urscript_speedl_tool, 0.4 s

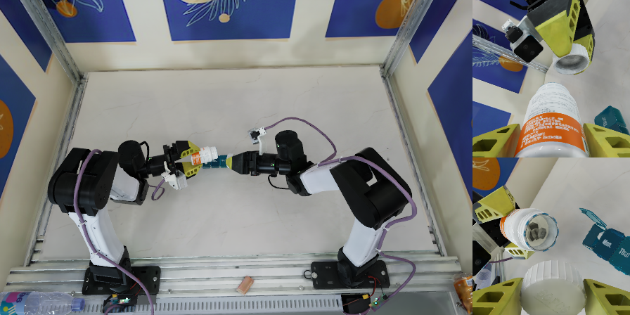R -25 846 480, -93 27 23, 36 77 53, 40. L -122 833 488, 96 6 27, 7 90 -44, 42. Camera 956, -1 86 50, 100 2 0

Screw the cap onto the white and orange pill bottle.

speedl(in_tool([0.029, 0.001, -0.047, 0.05, 0.26, -0.90]), a=5) # right
rq_move(255) # right
speedl(in_tool([0.058, -0.037, 0.103, -0.10, 0.19, -0.46]), a=5) # left
rq_move(255) # left
